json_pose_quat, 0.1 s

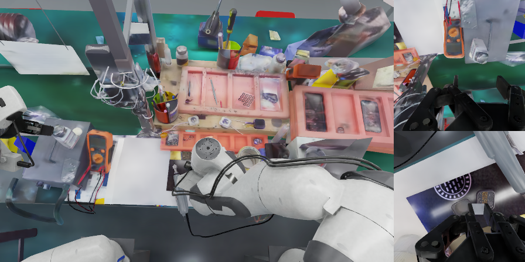R 317 17 57, 1 4 -100, 38 93 4, 23. L 356 487 384, 31 -5 -95, 16 99 1, 67. Camera 74 35 1075, 39 0 -92, 4 -100 2
{"right": {"position": [0.317, 0.017, 0.057], "rotation": [0.001, 0.192, 0.981, 0.020], "gripper": 0.023}, "left": {"position": [0.356, 0.487, 0.384], "rotation": [0.156, 0.082, 0.984, -0.010], "gripper": 0.067}}

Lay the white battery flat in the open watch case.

{"right": {"position": [0.326, 0.038, 0.045], "rotation": [-0.001, 0.150, 0.989, 0.001], "gripper": 0.000}, "left": {"gripper": 0.068}}
